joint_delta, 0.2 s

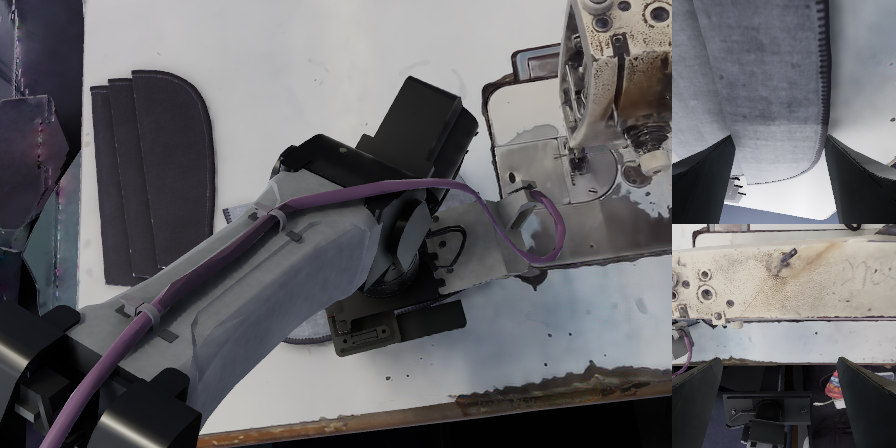R joints -12 86 111 -86 -6 -9, 280 -234 310, 49 0 -87, -1 -100 -1, 87. L joints -35 92 50 -44 -5 48, 224 83 21, 12 2 -99, -98 -13 -12, 67. Camera 9 2 727, 36 11 -92, -9 -98 -15

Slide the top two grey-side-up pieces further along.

L500500500499500500497
